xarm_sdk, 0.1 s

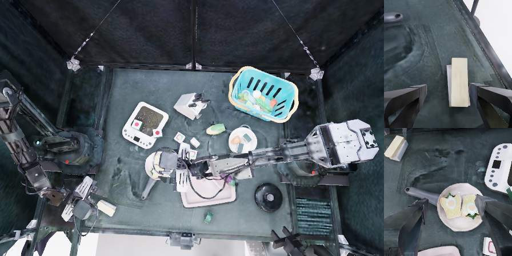R -72 90 192, -1 79 -62, 100 -2 -4, 52. L -204 331 72, -23 -49 -84, -91 42 0, 52. Camera -141 -20 935, 28 2 -96, 5 -100 0
right.set_servo_cartesian([-72.2, 90.0, 191.7, -176.0, -51.9, 85.7])
right.set_gripper_position(850)
left.set_servo_cartesian([-204.1, 330.7, 71.7, -179.7, -32.9, -115.1])
left.set_gripper_position(850)

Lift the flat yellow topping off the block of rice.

right.set_servo_cartesian([-121.4, 138.2, 206.5, -177.9, -55.0, 96.3])
left.set_servo_cartesian([-208.8, 347.0, 62.8, -179.1, -31.9, -116.9])
